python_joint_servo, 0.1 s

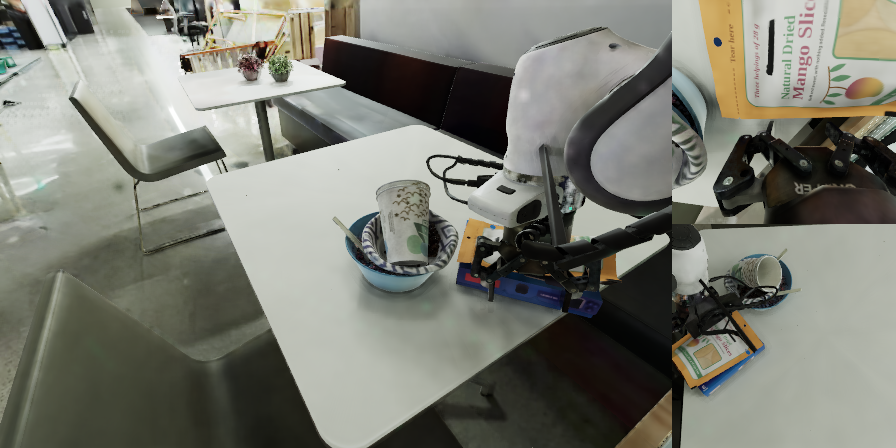R joints -20 4 29 -168 -8 161 -112, 268 57 31, -18 -4 -98, -77 -62 17, 89. Camera 121 441 422, 71 -37 -60, -48 -88 -4
arm.servo_j([-0.342, 0.076, 0.508, -2.928, -0.138, 2.803, -1.954])
arm.gripper.move(0.089)

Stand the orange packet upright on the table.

arm.servo_j([-0.350, 0.163, 0.406, -2.894, -0.274, 2.880, -1.905])
